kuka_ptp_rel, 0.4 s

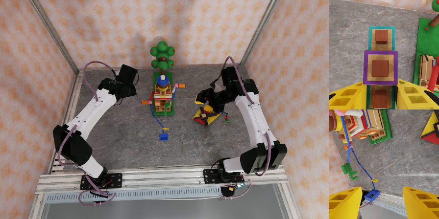R joints 5 78 85 -76 -31 31, 269 -193 254, 24 55 -80, -27 -76 -60, 53. L joints -25 94 91 -55 -24 -33, 386 171 235, 62 12 -77, 19 -98 1, 31. Camera -175 4 956, 52 -3 -85, -5 -100 0

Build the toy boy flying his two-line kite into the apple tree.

R: PTP_REL {A1 2.58, A2 2.47, A3 2.94, A4 -2.11, A5 -9.28, A6 10.56}
R: GRIP(53.3)
L: PTP_REL {A1 -5.61, A2 -4.43, A3 -3.36, A4 2.69, A5 1.95, A6 10.52}
L: GRIP(0.0)
